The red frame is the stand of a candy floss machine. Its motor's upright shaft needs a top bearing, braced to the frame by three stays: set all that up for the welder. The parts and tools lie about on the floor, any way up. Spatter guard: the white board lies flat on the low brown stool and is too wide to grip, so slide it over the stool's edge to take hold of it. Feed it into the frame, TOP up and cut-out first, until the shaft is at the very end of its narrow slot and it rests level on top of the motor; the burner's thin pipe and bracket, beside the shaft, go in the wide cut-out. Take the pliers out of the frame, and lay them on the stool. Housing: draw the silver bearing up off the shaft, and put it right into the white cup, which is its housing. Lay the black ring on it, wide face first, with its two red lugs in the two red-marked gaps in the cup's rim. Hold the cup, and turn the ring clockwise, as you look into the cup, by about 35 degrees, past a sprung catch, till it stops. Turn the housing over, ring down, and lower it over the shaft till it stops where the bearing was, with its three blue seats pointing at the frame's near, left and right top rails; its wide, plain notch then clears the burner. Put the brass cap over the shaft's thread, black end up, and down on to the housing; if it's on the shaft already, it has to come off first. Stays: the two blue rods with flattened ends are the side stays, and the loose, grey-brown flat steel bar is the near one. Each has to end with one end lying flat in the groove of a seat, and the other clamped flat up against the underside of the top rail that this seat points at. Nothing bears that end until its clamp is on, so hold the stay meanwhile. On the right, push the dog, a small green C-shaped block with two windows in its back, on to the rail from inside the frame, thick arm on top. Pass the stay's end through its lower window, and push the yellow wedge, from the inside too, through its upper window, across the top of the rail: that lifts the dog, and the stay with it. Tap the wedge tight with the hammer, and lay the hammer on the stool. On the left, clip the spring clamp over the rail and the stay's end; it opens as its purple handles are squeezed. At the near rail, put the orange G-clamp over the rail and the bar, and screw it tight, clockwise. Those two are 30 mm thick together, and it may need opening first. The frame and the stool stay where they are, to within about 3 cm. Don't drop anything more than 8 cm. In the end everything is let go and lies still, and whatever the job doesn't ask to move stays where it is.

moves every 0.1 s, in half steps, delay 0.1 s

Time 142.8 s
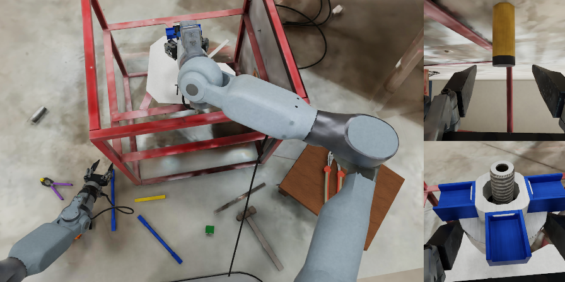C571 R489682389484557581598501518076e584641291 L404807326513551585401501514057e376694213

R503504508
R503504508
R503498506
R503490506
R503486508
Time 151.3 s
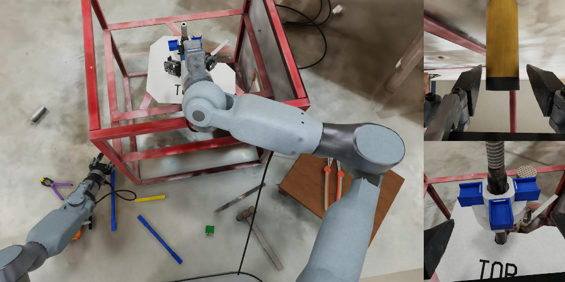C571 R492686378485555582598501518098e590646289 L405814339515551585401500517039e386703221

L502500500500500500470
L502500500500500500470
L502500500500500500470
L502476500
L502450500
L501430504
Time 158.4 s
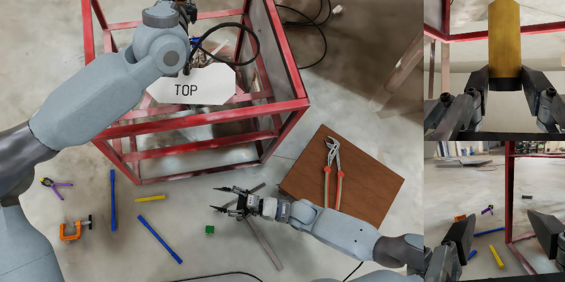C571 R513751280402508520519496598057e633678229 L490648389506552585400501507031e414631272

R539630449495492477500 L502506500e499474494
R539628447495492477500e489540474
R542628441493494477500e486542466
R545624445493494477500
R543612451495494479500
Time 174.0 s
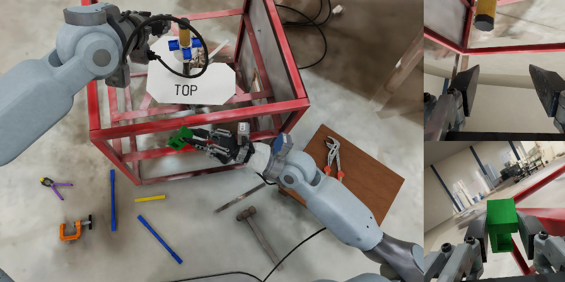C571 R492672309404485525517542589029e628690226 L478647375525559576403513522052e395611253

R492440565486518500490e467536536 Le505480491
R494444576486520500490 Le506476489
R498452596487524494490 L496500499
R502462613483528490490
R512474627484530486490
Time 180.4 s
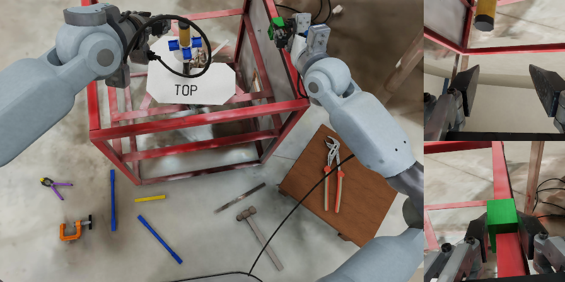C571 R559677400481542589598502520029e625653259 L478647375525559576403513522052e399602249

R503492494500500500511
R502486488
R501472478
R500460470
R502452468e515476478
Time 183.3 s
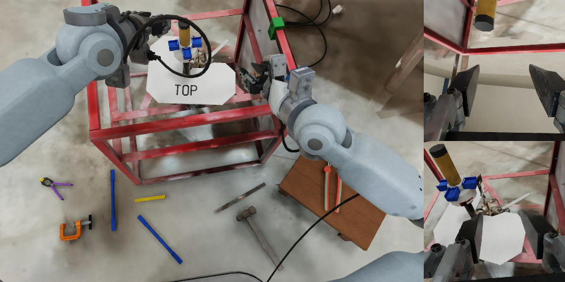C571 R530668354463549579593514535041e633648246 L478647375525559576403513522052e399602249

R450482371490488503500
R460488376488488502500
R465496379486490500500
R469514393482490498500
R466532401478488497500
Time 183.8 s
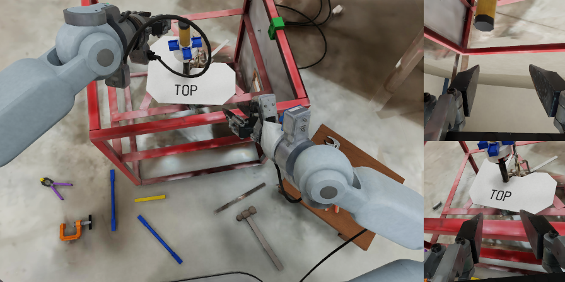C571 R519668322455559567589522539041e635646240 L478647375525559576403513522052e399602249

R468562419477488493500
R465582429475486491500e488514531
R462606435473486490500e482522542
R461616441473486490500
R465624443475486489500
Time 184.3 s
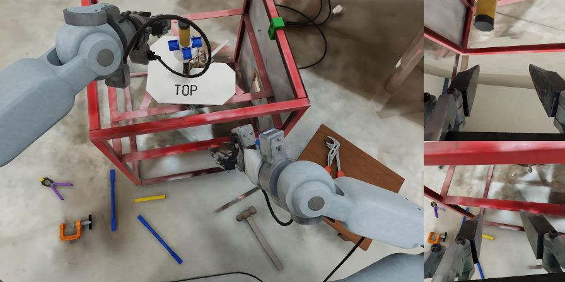C571 R511686303454575547586526543041e632648246 L478647375525559576403513522052e399602249

R467624443477488487500
R468624437479488487500
R468624433481486488500
R471624430484486486500
R473622430484486486500
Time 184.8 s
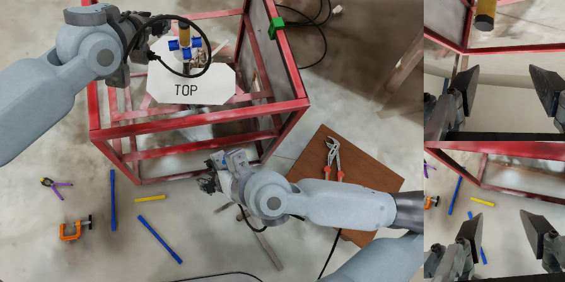C571 R503717290459586529584524549041e624656259 L478647375525559576403513522052e399602249

R471618430486486486500e447568548
R471618432488488486500e442574547
R467618427486488486500
R471620428488488484500
R469618429490490483500
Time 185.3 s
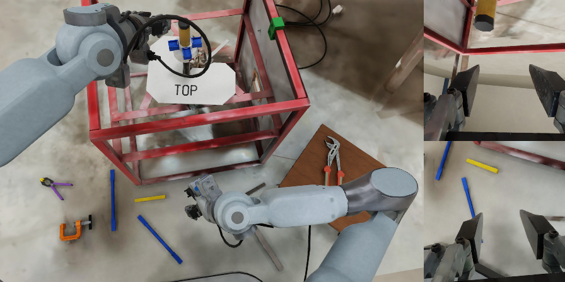C571 R495746273467593516580519556041e610672271 L478647375525559576403513522052e399602249

R469616427490490483500
R467614429490488485500
R469616429490488483500
R467616431492490481500
R465614431494490481500
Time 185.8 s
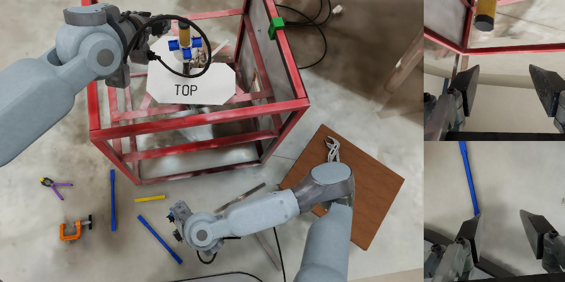C571 R486774256480598506576512563041e587690277 L478647375525559576403513522052e399602249

R465612429494490481500
R465612429494490481500
R468608435496490481500
R471602440496492483500
R483580461498496488500
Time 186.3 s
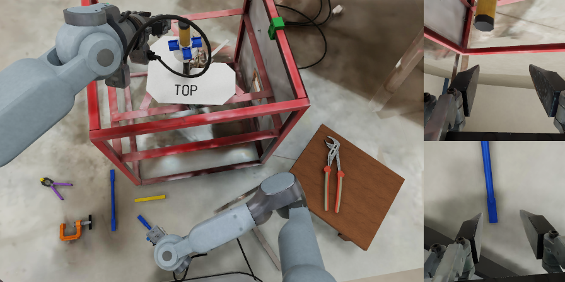C571 R477798240494600501572504570041e564705275 L478647375525559576403513522052e399602249

R492562481499498494500
R497540494
R499528494
R497514494
R498506498
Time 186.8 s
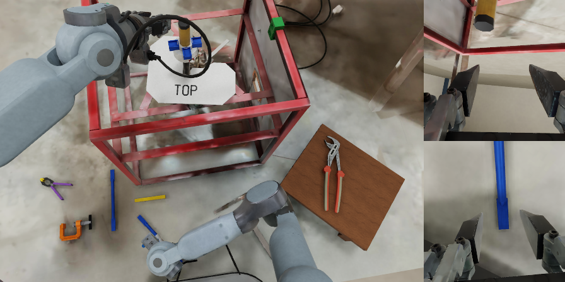C571 R475812235499600500570501571041e555711270 L478647375525559576403513522052e399602249

hold
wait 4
R498510502
R497522506
R499540510
R500550512501500496500
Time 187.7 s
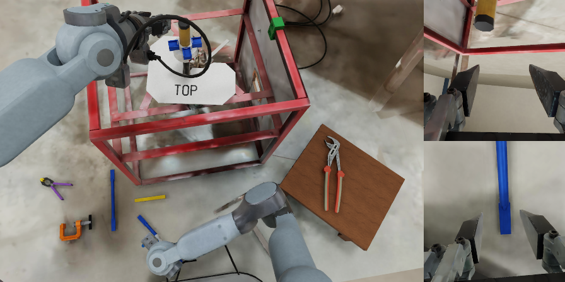C571 R474816235499600500570501571041e554712269 L478647375525559576403513522052e399602249

R503548508
R503542504e501522476
R504534502e507520477
R502524496
R502516502
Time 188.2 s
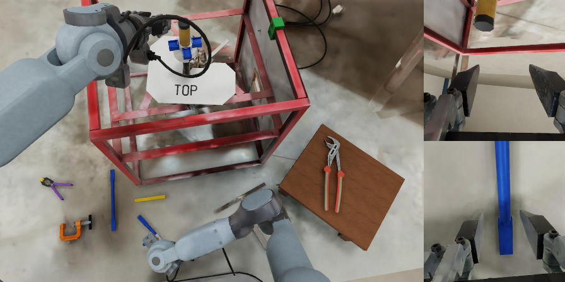C571 R474826236500600500570500572041e553716265 L478647375525559576403513522052e399602249

R500510502
R500504500
hold
hold
hold
R502500500500500500460
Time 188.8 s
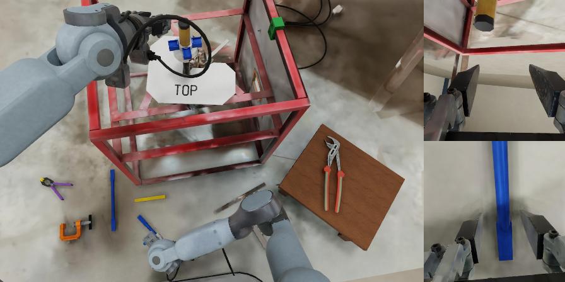C571 R474828236500600500570500571041e552717264 L478647375525559576403513522052e399602249

R500500500500500500460
R500500500500500500471
R500500500500500500489
R500500500500500500489
R500500500500500500489
R500476500
R500450500
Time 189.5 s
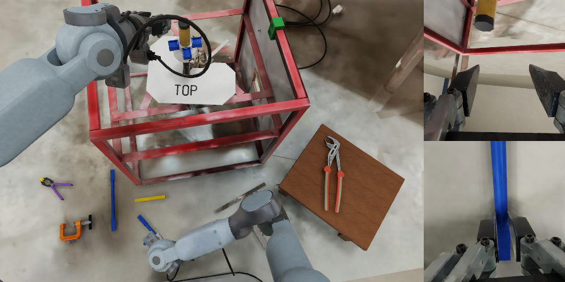C571 R474827236501600500570500571013e553716264 L478647375525559576403513522052e399602249

R496434501
R493432505
R496458503
R494484501
hold
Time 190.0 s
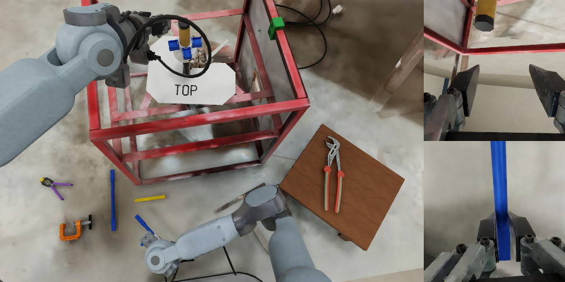C571 R474816236500600500570500572013e555714267 L478647375525559576403513522052e399602249

hold
R515488510503502508490 L500500500500500500483
R528478518506502515490 L500500500500500500483
R553460527509500521490 L504508482495498495488
R563446530510498530490 L509516463489498491500
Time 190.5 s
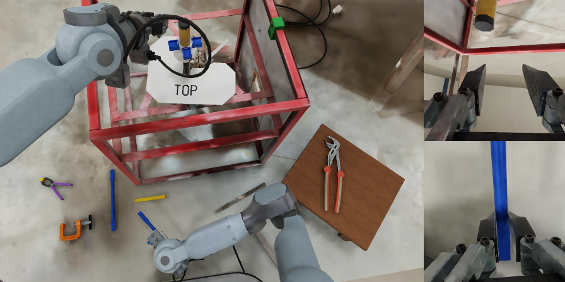C571 R478813239493600503571502571013e565711268 L478648374526560576403514522037e398602249

R575438532510498532490 L516524436484496486500
R573434530510498532490 L521530416478492481500
R577424530512496532490e658418464 L529534397475490479500
R582418535514496530490e660404444 L533536387473488478500
R578408534513496528490 L538534380470486480500
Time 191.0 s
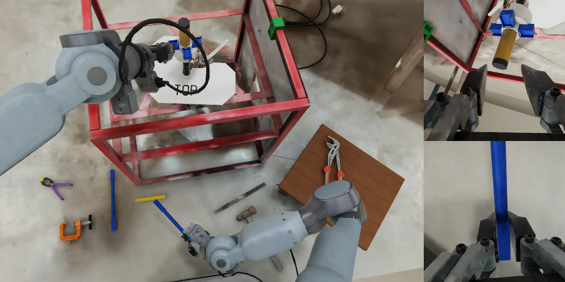C571 R494799248468594513567513573013e598696267 L482655358530568567405530512036e394602245

R570402537511494524490 L540530378470484480500e475520489
R561394542512490520490 L542526380472482480500e478526497
R555390545512486518490e594384397 L546530377470480480500
R544386550512484514490e577398389 L544534381470480482500
R539384559513484512490 L541534388470478484500
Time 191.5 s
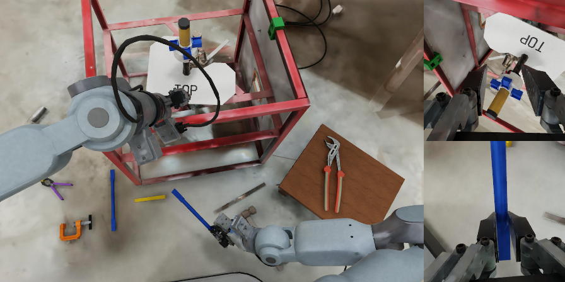C571 R513772258447583518555518581013e631665245 L493664324534579550415549481036e389605242

R525394558511484509490 L532536407475480487500e496520514
R521412555511486506490 L528536425479486489500e496528518
R512430544509488505490 L524538441481490490500
R509444539508490503490 L516532458485490492500
R507440543508486503490 L516540458483488492500
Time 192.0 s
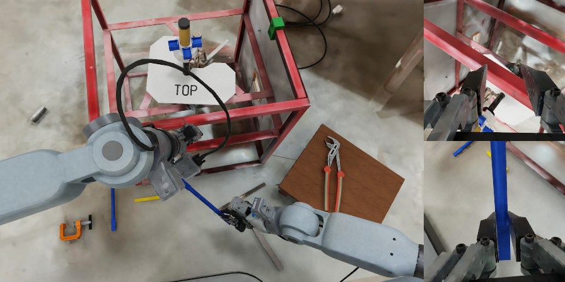C571 R519751269439578515542516589013e639650226 L501673304536584539426552458036e389609244

R507430551508484503490 L518552452481486490500
R507418568510482501490 L517572450477484489500
R504410577510480501490 L515586449475482489500
R500414579510480501490 L509586465479484489500e493556525
R496422574508482499490 L505580474483488492500e493554523
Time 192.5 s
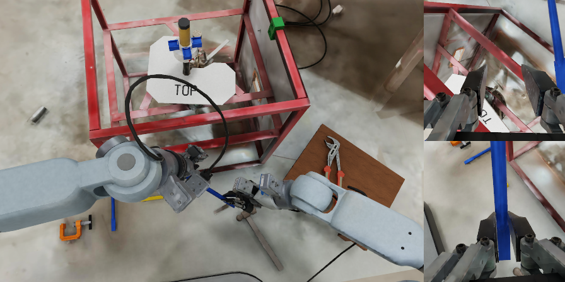C571 R520733280435576507526514596013e639649224 L505688294540587530439549438036e388615248

R494438562506486499490 L507560489489492494500
R495448554506488501490 L508544497492496499500
R497464538504492501490 L506528501
R498472530504494499490 L503520504
R500486514 L501510504
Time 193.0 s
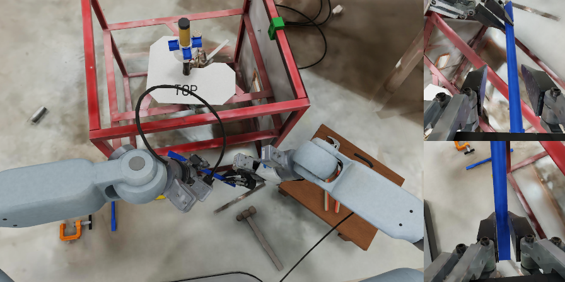C571 R519720291435576501514510598013e637649233 L507700291541588525443546432036e388622252

R499492510 L500504502e500492498
R499496504 Le501490496
R499496504e501508496 L499500504
R499496504e501508496
hold
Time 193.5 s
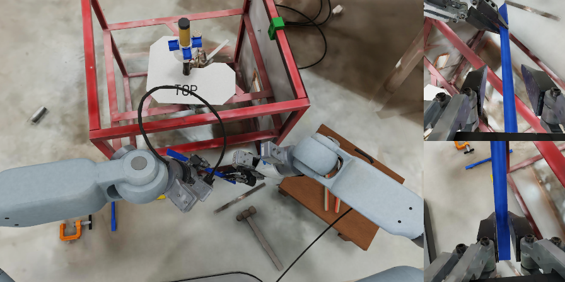C571 R519719293436576501513509599013e637650235 L507701292541588525443546432036e389622252

hold
hold
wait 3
L505518505500498498500
L511536507
L511548506
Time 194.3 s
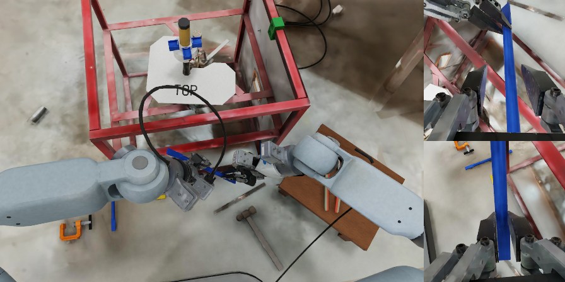C571 R519719293435576501513509599013e637650235 L508703293542587526444547432036e390622253

L511546507498500498500
L511538507
L509534505e516500514
L511528506e520492515
L507526507
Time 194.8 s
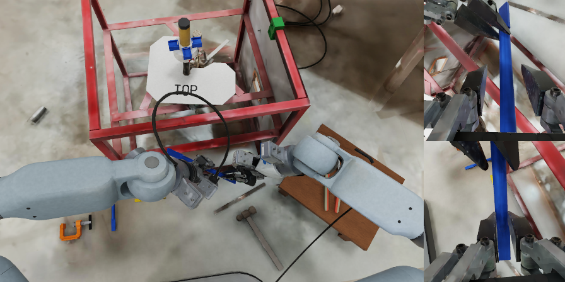C571 R519719293435576501513509599013e637650235 L511712295543587525445548431036e392626257

L503514504
L500508502
L500502500
hold
hold
L500502500500500500465
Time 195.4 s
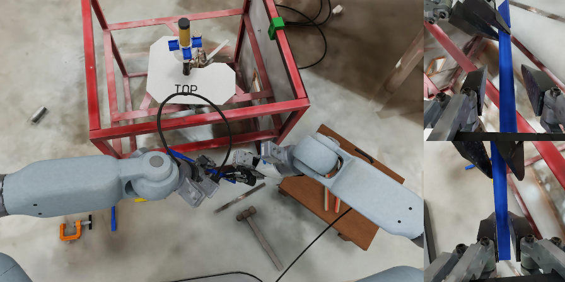C571 R519719293435576501513509599013e637650235 L512715295543587526445547431036e394626259

L500502500500500500465
L500500500500500500477
L500500500500500500488
L500500500500500500488
L500500500500500500488
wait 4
R500500498500500502516
R500500498500500502516
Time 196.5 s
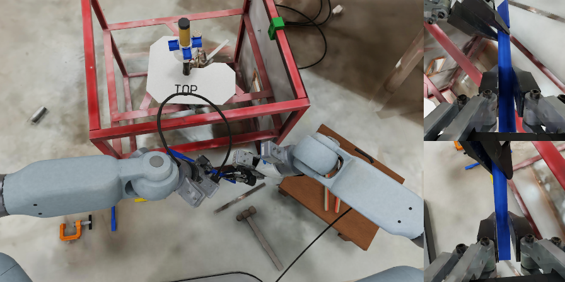C571 R519719293435576501513509599013e637650234 L512715295543587525445547431013e394626259

R508492499500500500514
R516484500
R528468504
R538456503
R542452505
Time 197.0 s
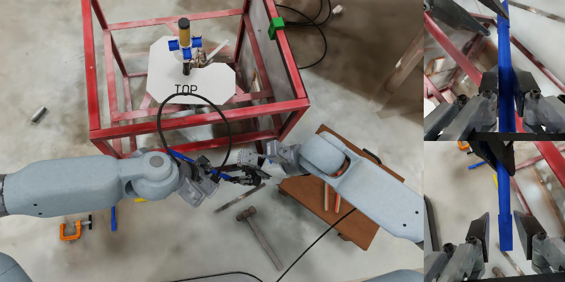C571 R521716292435576500512510599027e637650232 L512715295543587525445547431013e394626259

R539452507
R523472507
R509490507
R504500502
R504500502
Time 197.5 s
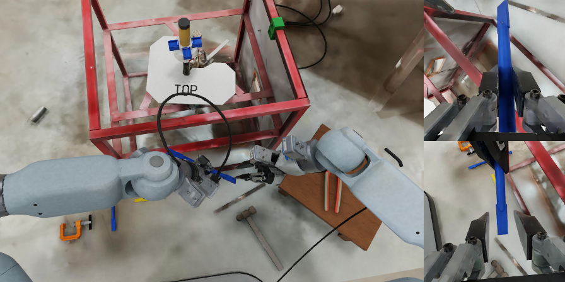C571 R528708292435576501513510599027e639649226 L512715295543587525445547431013e394626259

hold
hold
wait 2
R506482513504498501500
R513464526510496503500
R520434545518496504500 L511482506501496496490
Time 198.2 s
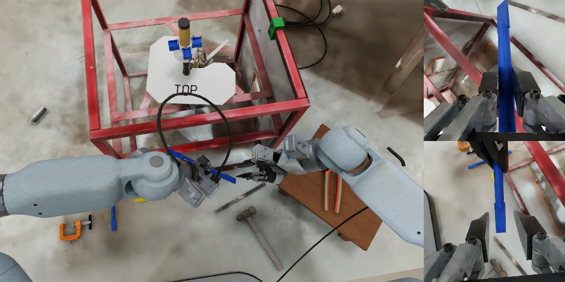C571 R529707293435576501512509599027e639649225 L512715295543587525445547431013e394626259

R528416550522494503500 L521464513503494490490e502484496
R529404554524496501500 L537436523506490483490e501482494
R531402554522498499500 L543416530509486481490
R532400561523500497500 L550400537509484477490
R533396569525502497500 L555390541510484473490
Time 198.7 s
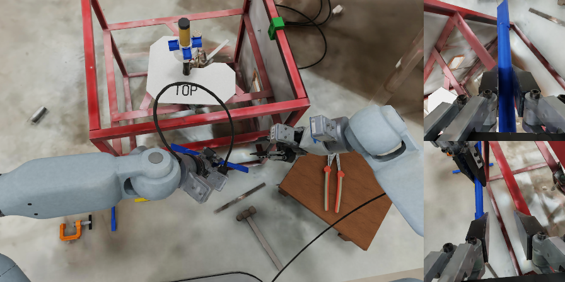C571 R537685305435575512507490599027e639648226 L519701300550580533458556428013e395624258

R531406587523504495500 L554386549510484473490
R525420600521506493500 L552390551508486473490e513484506
R516436611517506490500 L548394563508486473490e518478504
R513446619516506488500 L541396574507486475490
R506454622514508488500e460480594 L535414591505488478490
